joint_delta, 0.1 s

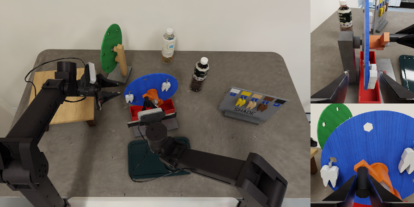R joints 55 101 56 37 41 5, 378 23 215, 96 23 -15, 23 -97 0, 16. L joints -1 106 87 -35 64 53, 429 139 225, 22 -90 -37, -97 -24 0, 38. Camera 1 3 873, 50 -1 -87, 0 -100 1

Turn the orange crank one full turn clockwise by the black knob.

R479476488493482496490 L500500500500500500499
